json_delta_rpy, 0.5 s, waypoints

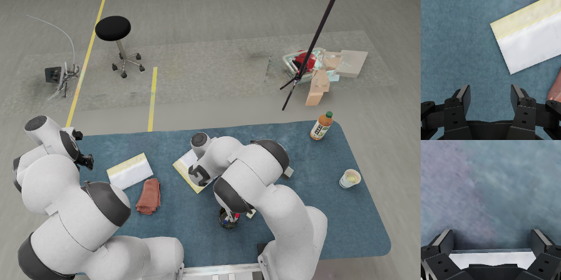R 457 5 9, 11 -15 -98, -81 -58 0, 84. L 381 550 234, -1 0 -100, 3 -100 0, 45. Camera -108 28 1192, 52 -2 -85, -7 -100 -2

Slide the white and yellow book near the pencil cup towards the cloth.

{"right": {"position": {"x": -25.4, "y": 9.8, "z": 0.0}, "rotation": {"roll": 0.5, "pitch": 0.5, "yaw": -5.7}}, "left": {"position": {"x": 0.2, "y": -0.8, "z": 0.4}, "rotation": {"roll": 0.4, "pitch": -0.1, "yaw": -0.2}, "grip": 0.54}}
